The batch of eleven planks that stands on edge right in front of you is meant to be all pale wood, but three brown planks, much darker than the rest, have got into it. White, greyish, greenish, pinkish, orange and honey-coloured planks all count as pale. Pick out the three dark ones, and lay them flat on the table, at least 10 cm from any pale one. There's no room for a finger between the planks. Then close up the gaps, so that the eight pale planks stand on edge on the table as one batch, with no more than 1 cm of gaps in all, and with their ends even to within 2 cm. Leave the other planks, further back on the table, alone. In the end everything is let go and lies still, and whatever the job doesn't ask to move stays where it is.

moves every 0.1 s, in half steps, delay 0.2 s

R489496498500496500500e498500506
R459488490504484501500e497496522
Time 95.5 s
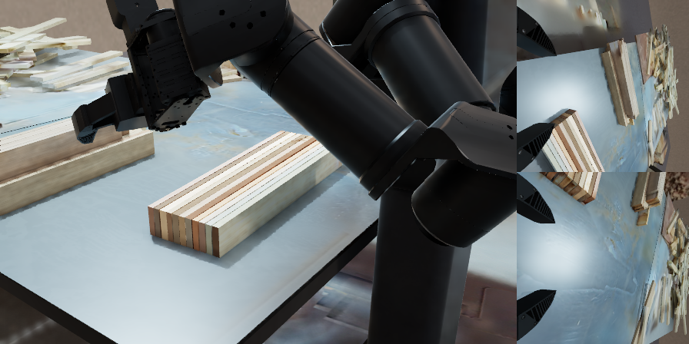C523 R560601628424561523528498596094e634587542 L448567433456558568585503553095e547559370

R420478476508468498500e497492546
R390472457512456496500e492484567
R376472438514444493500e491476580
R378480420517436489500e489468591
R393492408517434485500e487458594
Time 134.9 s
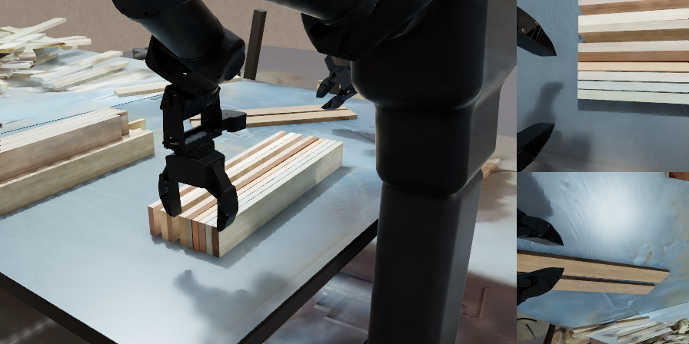C523 R543616642448573544469436570035e638518593 L470621458500600501585501447095e471505398

R495496478492492495500 L501524506
R493494478493492496500 L503524507
R494494480495492497500 L505524508
R494496477493492496500 L507514512
R496496476492492495500 L509504515
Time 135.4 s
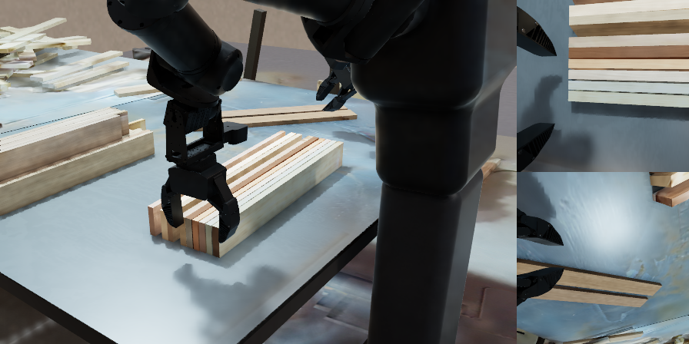C523 R542616636448578535461442572035e637516593 L471627459500600500585501447095e468507402

R494494477493492496500 L507500519
R495496478493492496500 L507500519
R494496477493490496500 L510502521
R495496478493490496500 L512502525
R495496478493492496500 L513500528
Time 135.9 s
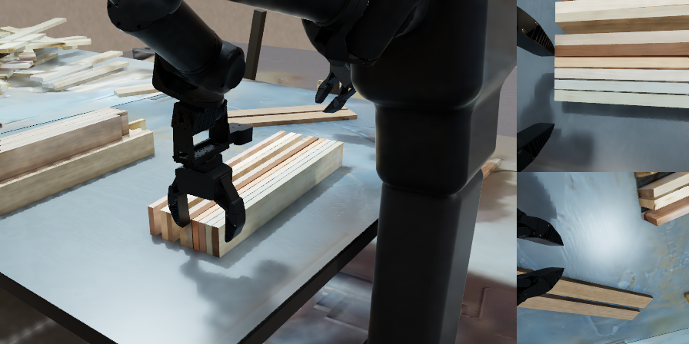C523 R541616630450583526454449573035e637514594 L473628463500600500585500447095e465508407

R495496478492492495500 L513500528
R495496475492492495500 L513500528
R495496478493492496500 L514500526
R495498475493492496500 L513500528
R495498475493492496500 L515500529
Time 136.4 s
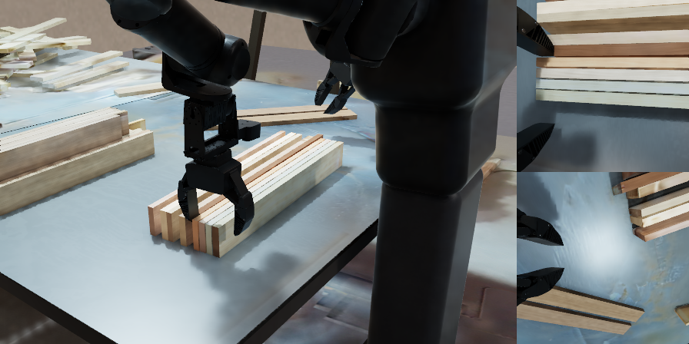C523 R541616624453587516446457572035e637513594 L477628469500600500585500447095e463509414

R495498475492492495500 L515500529
R494498477492492495500 L513500528
R493498478492492497500 L513500528
R495498478492492497500 L515500529
R497498479493492496500 L515500529
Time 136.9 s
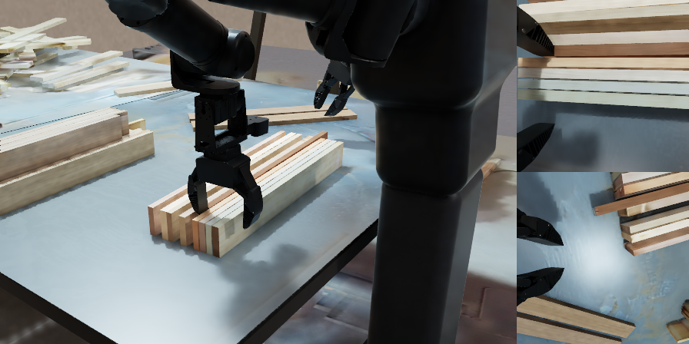C523 R540616618457590507439465571035e637515594 L481628475500600500585500447095e461510422

R495498478493492496500 L515500529
R495498478492494495500 L513500528
R495498478492494495500 L515500529
R493496478493492496500 L515500529
R495496478493492496500 L515502529
